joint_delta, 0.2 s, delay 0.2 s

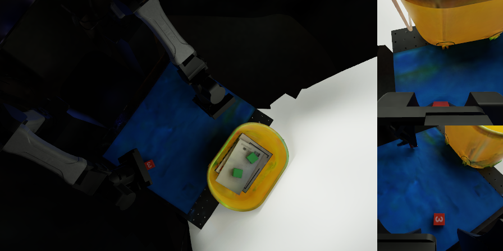R joints 0 106 79 -39 -34 -52, 407 -184 82, 33 56 -76, 86 -51 -1, 73. L joints -12 118 86 -23 0 1, 476 146 37, 55 -13 -82, -24 -97 -1, 26. Camera 517 -55 1066, -6 9 -99, 83 56 0

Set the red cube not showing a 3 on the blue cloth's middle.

R500500500500500500501 L422472538457536544474
